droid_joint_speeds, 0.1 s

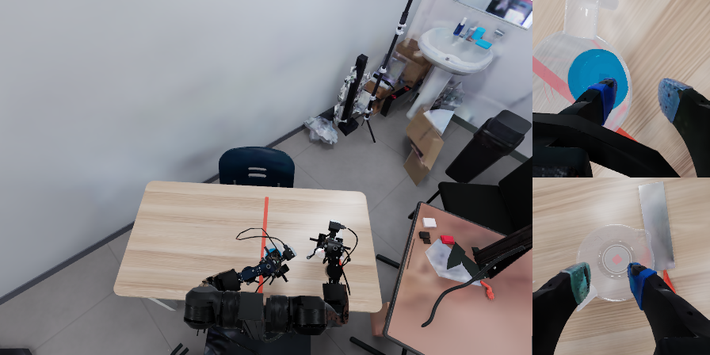R joints 11 34 3 92 30 -11 -72, 343 -285 152, 50 -9 -86, -19 -98 0, 29. L joints -26 -3 68 84 -15 13 64, 256 -86 86, 39 -29 -87, -79 -60 -15, 34. Camera -118 -34 1354, 54 3 -84, 6 -100 1

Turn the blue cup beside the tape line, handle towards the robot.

[0.00, 0.00, 0.00, 0.00, 0.00, 0.00, 0.00, 0.67, -0.01, -0.02, -0.02, -0.03, -0.03, -0.03, -0.05, 0.64]
